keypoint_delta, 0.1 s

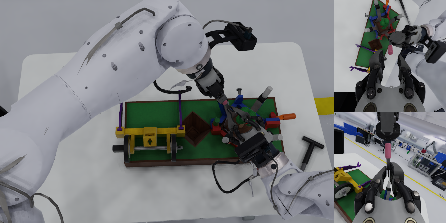R 152 730 316, -57 -23 79, 80 -37 47, 7. L 112 660 328, 46 89 -5, 43 -27 -87, 34. Camera 1019, 0 92 39, 100 0 0

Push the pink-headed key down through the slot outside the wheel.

R500500500505498503495503497 L502506501502500497497503504
